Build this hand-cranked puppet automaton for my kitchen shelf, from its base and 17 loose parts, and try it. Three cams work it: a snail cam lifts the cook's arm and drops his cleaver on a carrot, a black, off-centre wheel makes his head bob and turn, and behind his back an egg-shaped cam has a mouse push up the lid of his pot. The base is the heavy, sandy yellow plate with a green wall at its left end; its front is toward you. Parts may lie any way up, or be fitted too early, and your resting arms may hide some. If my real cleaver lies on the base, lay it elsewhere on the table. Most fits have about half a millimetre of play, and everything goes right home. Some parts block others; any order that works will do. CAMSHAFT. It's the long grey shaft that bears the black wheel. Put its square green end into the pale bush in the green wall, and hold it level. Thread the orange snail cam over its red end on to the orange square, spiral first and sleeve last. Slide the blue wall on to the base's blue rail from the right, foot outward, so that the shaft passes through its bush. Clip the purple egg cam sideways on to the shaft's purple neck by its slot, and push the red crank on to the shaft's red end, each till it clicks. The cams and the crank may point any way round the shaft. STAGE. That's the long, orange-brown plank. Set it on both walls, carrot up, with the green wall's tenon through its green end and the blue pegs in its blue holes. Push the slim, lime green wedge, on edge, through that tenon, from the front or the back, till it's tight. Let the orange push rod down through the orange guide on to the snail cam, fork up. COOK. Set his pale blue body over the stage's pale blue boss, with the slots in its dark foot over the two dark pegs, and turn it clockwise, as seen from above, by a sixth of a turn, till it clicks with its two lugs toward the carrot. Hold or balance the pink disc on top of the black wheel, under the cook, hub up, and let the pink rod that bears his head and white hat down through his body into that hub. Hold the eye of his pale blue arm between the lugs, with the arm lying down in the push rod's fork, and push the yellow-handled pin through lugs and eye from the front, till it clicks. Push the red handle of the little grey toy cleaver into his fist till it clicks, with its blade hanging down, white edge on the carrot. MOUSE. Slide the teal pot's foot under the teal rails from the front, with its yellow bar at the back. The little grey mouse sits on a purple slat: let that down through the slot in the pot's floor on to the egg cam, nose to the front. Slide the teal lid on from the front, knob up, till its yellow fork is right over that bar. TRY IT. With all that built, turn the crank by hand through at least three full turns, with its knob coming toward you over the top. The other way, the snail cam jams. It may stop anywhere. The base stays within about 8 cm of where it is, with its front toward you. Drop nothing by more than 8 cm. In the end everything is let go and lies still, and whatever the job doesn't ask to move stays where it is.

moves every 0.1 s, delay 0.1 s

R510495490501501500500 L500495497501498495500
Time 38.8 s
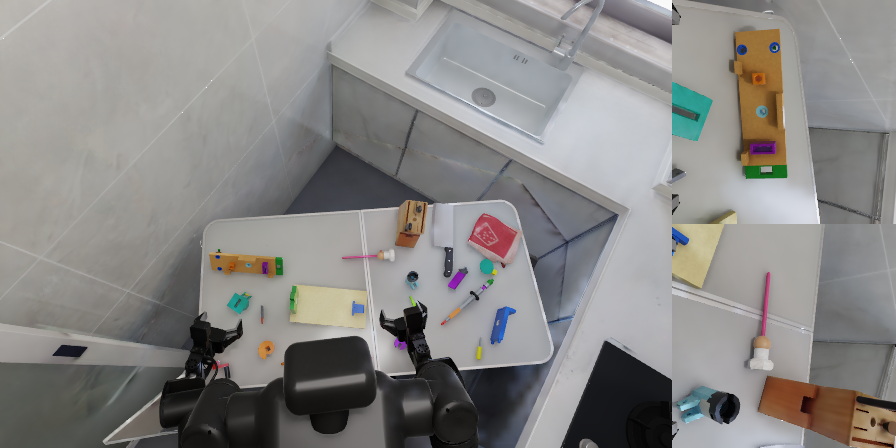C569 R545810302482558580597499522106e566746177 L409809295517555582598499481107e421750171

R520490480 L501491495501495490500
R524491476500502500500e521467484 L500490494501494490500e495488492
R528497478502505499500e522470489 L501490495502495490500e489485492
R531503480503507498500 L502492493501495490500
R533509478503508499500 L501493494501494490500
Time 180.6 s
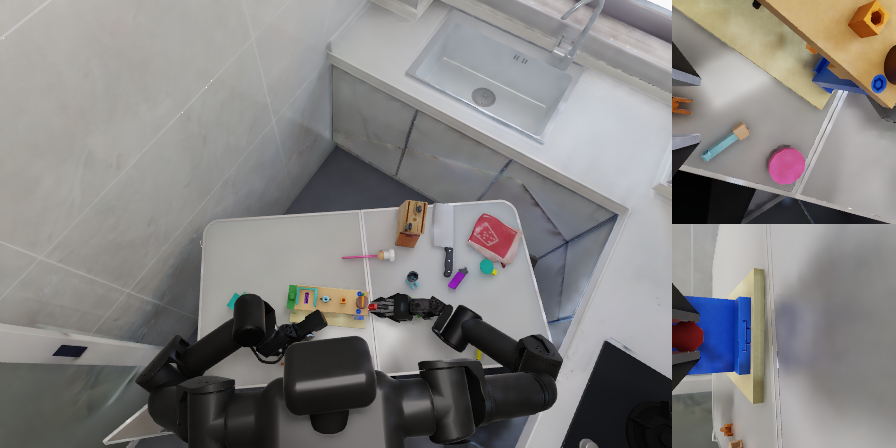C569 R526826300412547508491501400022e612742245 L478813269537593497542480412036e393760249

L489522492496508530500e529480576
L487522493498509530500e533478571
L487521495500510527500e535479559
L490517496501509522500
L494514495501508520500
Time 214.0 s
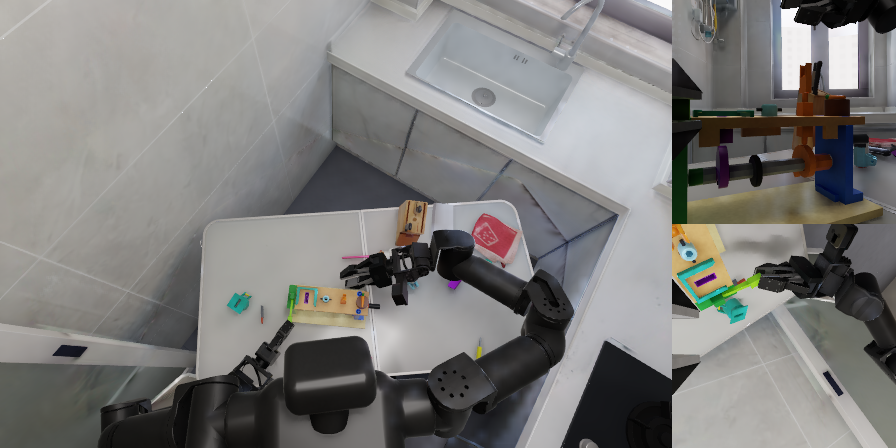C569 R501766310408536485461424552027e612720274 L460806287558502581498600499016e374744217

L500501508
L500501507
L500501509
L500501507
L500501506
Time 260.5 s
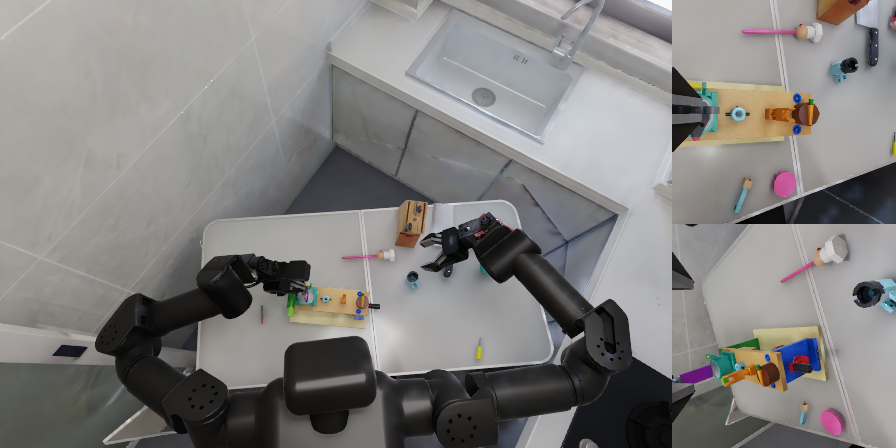C569 R559766327430571489491477403068e622701256 L470773307548588495491499400006e379732267

R535517506499502489500
R521511503499501494500
R520512502499502494500
R527518503499502490500
R533521504498502489500
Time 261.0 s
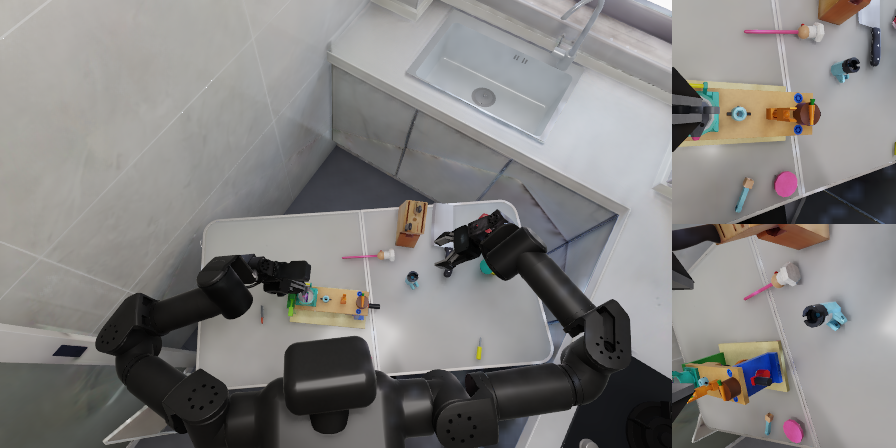C569 R573773330442581491485479404068e621701256 L470773307548588495491499400006e379732267

R520513502498501494500
R520515502499501493500e499505503
R526520503499501490500e499506504
R530523503498502490500
R519515500498502494500
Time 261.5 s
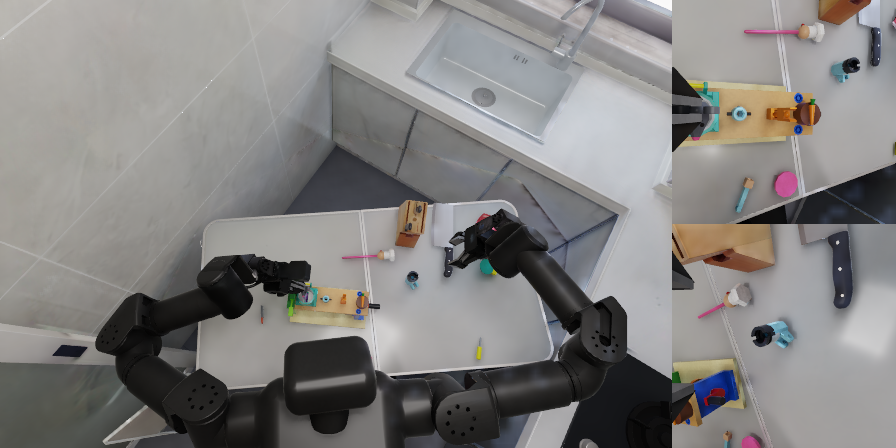C569 R586782332456589491479480404068e621702258 L470773307547588495491499400006e379732267

R519515501498502493500
R525521503499503491500
R530526503498504489500
R520517500498503493500
R519517501499502493500
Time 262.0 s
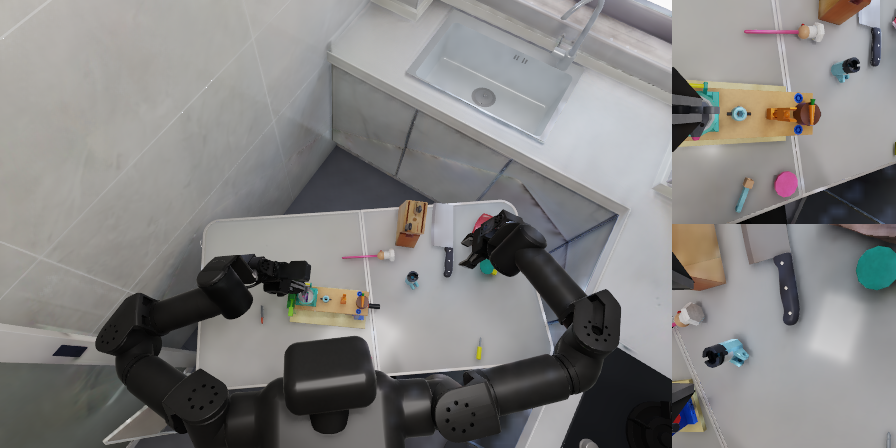C569 R596790334467594491473481406068e620703262 L470773307547588495491499400006e379732267

R525522503499503490500
R529527502498504489500
R518518500498502493500
R519519500498503492500
R524524502499504489500
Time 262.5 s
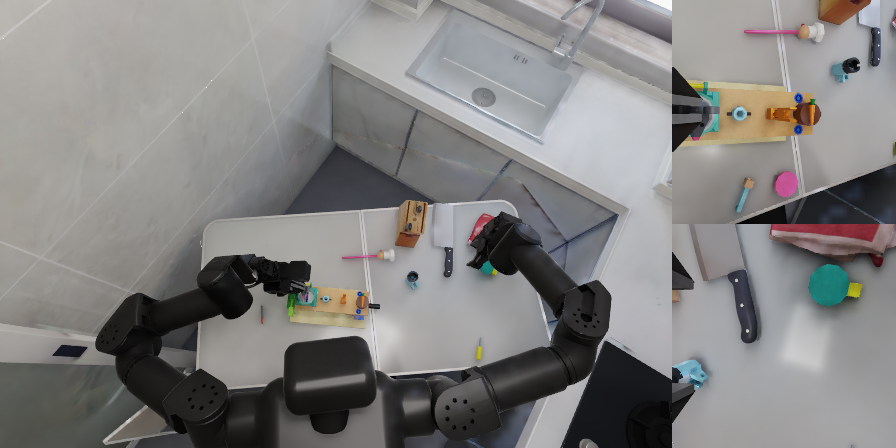C569 R606799336481598491466485407068e617704267 L470773307547588495491499400006e379732267

R527529501498504488500
R517518499498502493500
R517519499498503492500
R522524501498505488500
R521526499498505488500e490515516
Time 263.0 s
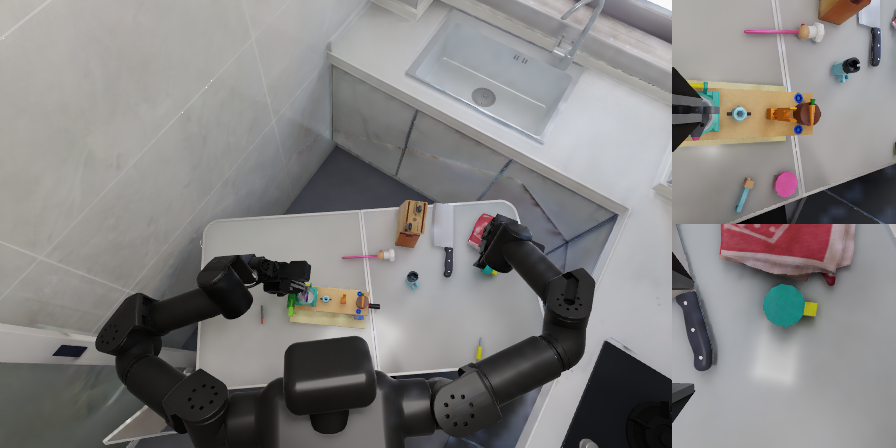C569 R617810338498600490458491410068e613707274 L470773307547588495491499400006e379732267

R521527499498506488500e488518516
R520528500498507487500
R514523500498505489500
R511518499499503493500
R511516498499502496500
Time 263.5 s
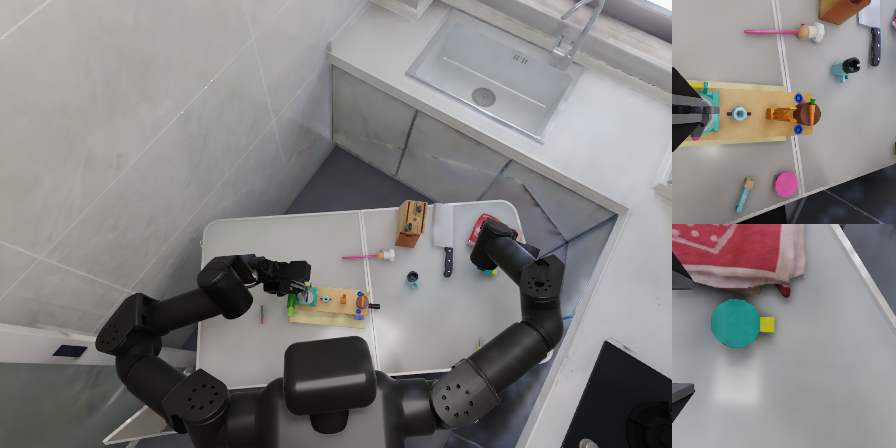C569 R625821338516598488449498414068e607713282 L470773307547588495491499400006e379732267

R509514498499502497500
R506512499500501497500
R505510499
R504508499499501498500
R505507500
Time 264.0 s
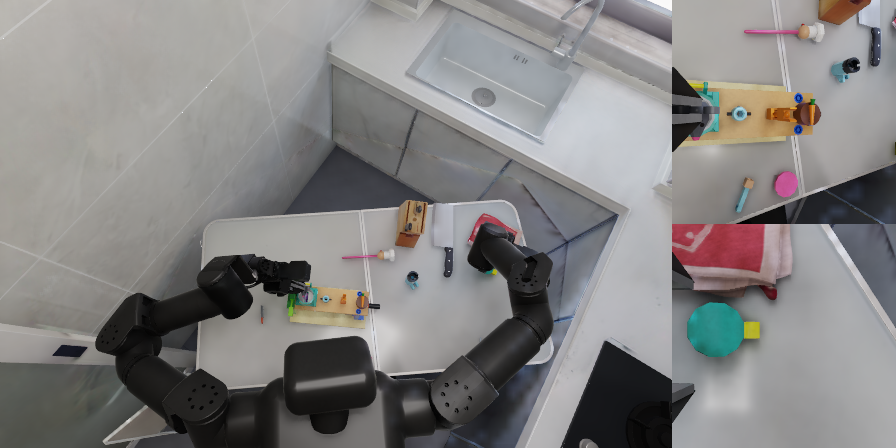C569 R628827338520597487448499415068e604717285 L470773307547588495491499400006e379732267

R503506500
R504506498500501498500
R504506499
R502504499
R502502499
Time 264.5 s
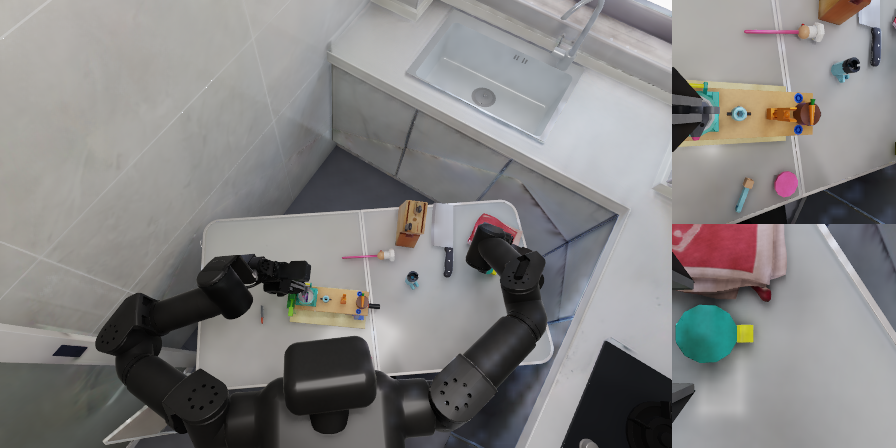C569 R630829338522597486447500415068e602720286 L470773307547588495491499400006e379732267

hold
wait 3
L501502500500501500508
L501504501501503501500
L501506500
L501507500
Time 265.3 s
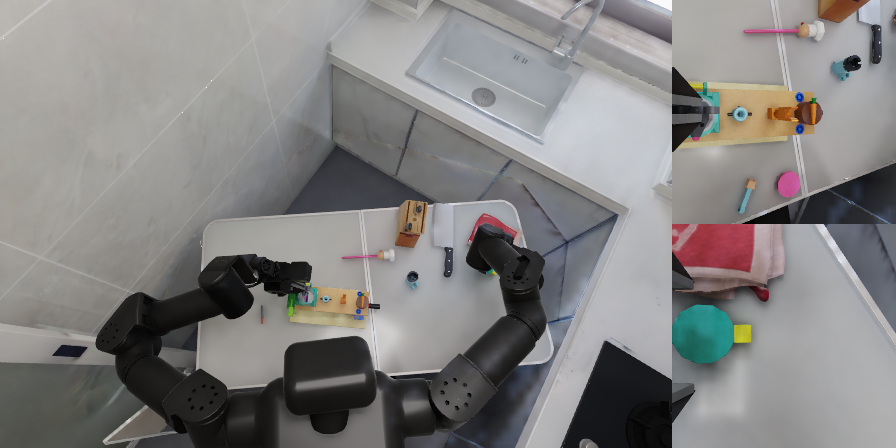C569 R630829338522597486447500415068e602720286 L470774307546588494488500401006e379732267

L500507500
L500508500
L500508500
L499508500
L499507500
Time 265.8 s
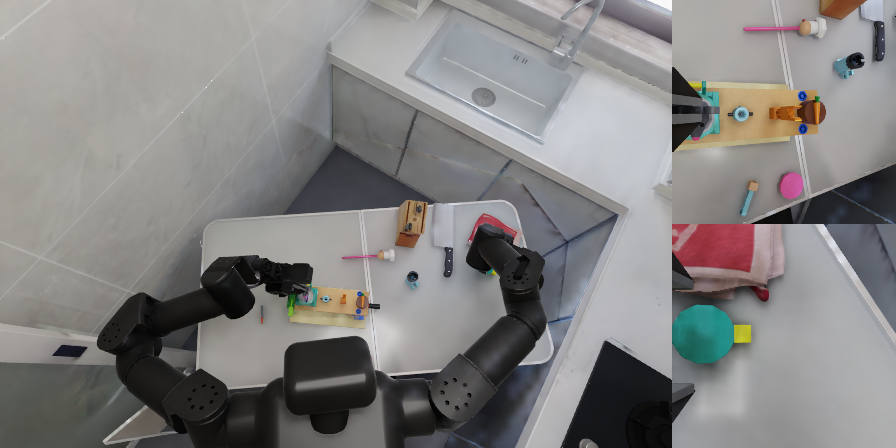C569 R630829338522597486447500415068e602720286 L471778307547588494488500401006e379733267

L499508500
L499508500
L499508499
L499508499
L499508500
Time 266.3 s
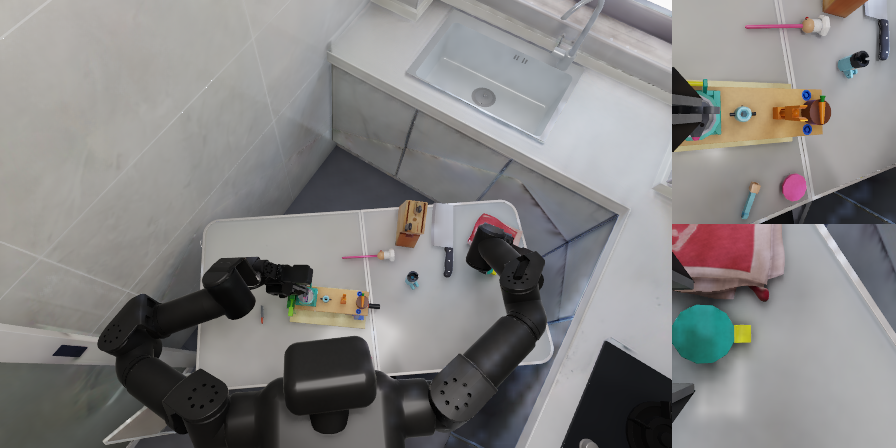C569 R630829338522597486447500415068e602720286 L471781307547588494488500401006e379734266

L499508500
L500507500
L500507500
L499508500
L499508499
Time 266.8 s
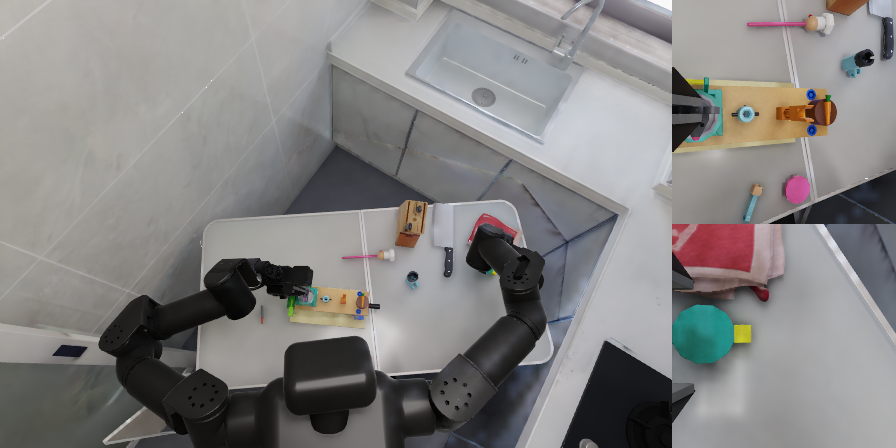C569 R630829338522597486447500415068e602720286 L471784307547588495488500401006e379735265

L499508499
L499508500
L499508500
L499508500
L499508500
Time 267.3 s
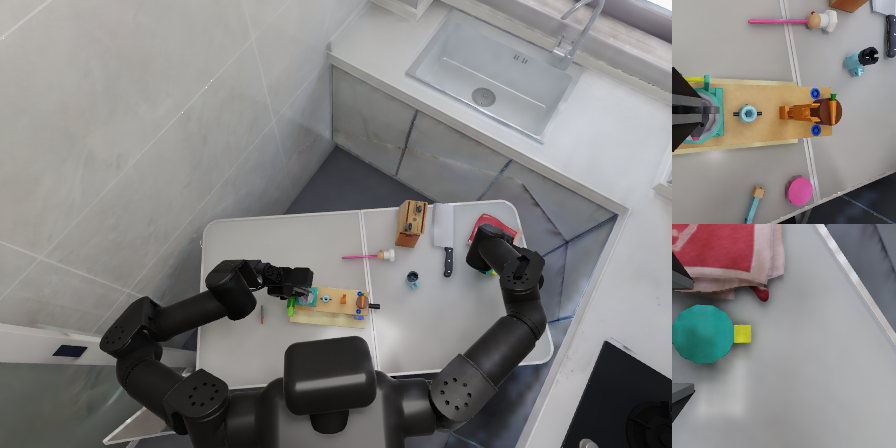C569 R630829338522597486447500415068e602720286 L470787307547588494488500401006e379736264

L499508500
L499509499
L499509499
L499509500
L499508500
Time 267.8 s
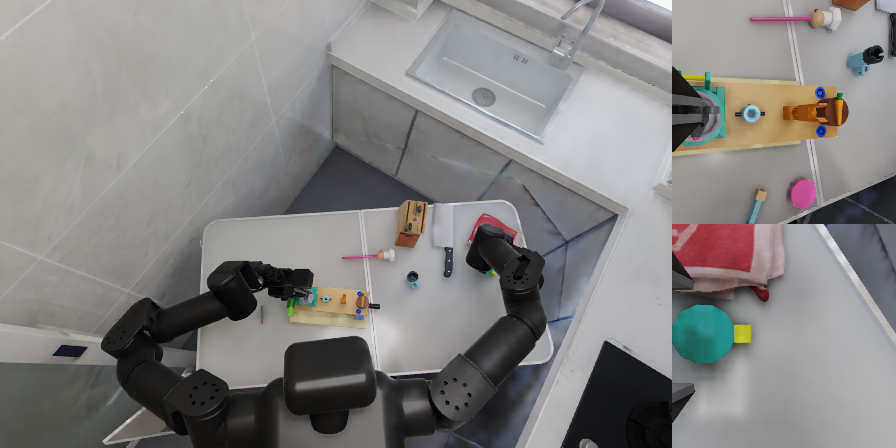C569 R630829338522597486447500415068e602720286 L470791307547588495488500401006e379737263

L499508499
L500508499
L500509499
L499508499
L500507499
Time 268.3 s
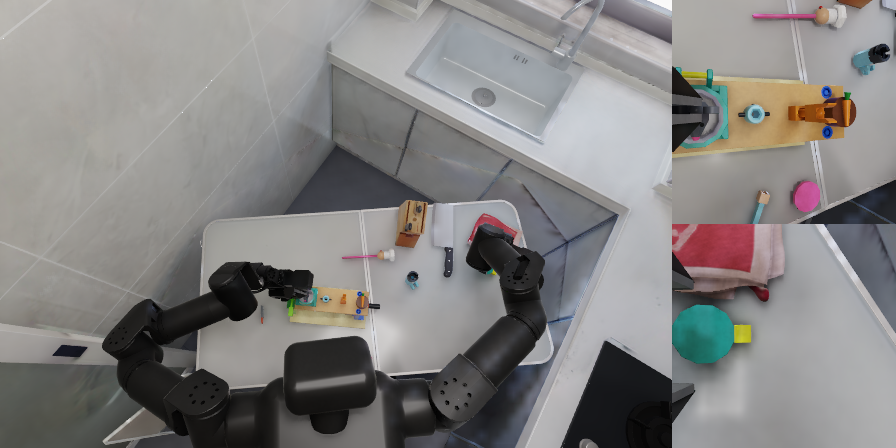C569 R630829338522597486447500415068e602720286 L470794307546588495488500401006e379738263

L500505500
L500504500
L500502500
hold
hold
